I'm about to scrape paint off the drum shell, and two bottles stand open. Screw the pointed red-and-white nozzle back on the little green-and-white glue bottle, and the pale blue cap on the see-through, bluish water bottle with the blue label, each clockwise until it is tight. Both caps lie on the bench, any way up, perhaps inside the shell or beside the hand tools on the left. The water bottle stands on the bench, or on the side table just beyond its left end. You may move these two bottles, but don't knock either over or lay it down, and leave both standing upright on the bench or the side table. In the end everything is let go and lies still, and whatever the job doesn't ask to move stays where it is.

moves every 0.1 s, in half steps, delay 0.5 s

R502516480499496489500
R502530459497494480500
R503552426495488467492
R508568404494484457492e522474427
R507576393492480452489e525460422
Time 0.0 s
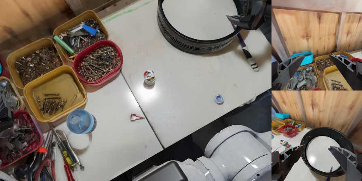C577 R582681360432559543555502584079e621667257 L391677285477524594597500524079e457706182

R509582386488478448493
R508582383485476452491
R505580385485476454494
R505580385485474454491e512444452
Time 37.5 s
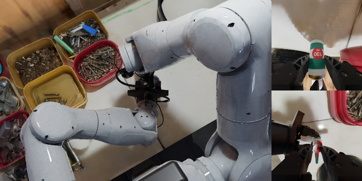C577 R514721316513599506475497597024e542590294 L515734319508555583401512502034e448649260

hold
hold
L500500500500500500540
L500500500500500500540
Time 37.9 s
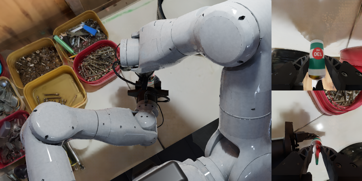C577 R514721315513599507504493600023e545591296 L515734319509555583401512503034e448649260

L500500500500500500539
R504500501 L500500500500500500519
R504500501
hold
hold
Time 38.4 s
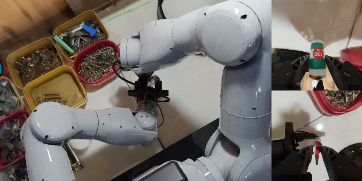C577 R513721315512599507504493600023e545591297 L515734319509555583401512503050e448649260

hold
hold
hold
L496486478
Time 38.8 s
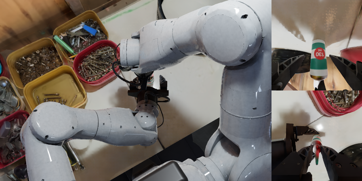C577 R513721315511599507504493600023e545591297 L515734319509555583401512503078e447649260

L494470457
L493444446
L492426443
R500498500500500500517 L497426468
R500496500500500500517 L500436492
R498498501500500500511 L497464503
L499486504
R494474498
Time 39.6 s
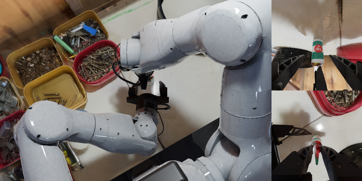C577 R513721315512599507504493600023e546591297 L514726310508555583401512502078e446644260

R491450495
R482412497
R481388494
R479376500
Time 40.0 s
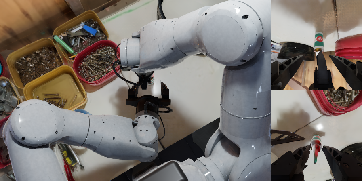C577 R514721316512599507504493600039e546590296 L514716308509555583401512503078e443637259

R483378501e519440422 Le508488502
R484404504e501450427 Le508488502
R491430510
R494466505
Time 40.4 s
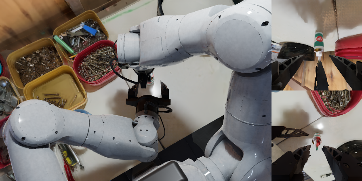C577 R513709314513599505504494600039e549584291 L514716308509555583401512503078e443637259

R495488503e492492485
R498498499e488496490
R499498502
hold
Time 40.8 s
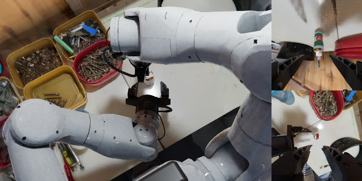C577 R510688313512599506504494600039e553574278 L514716308509555583401512503078e444635260

hold
hold
hold
hold
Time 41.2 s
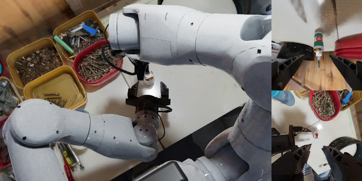C577 R510685314512599507504493600039e552573275 L514716308509555583401512503078e444635260

hold
hold
hold
hold
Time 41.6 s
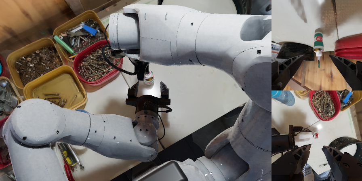C577 R510685314512599507504493600039e552573275 L514716308509555583401512503078e444635260

hold
hold
hold
hold
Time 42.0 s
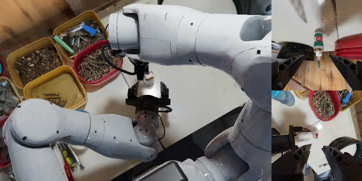C577 R510685314512599507504493600039e552573275 L514716308509555583401512503078e444635260

done
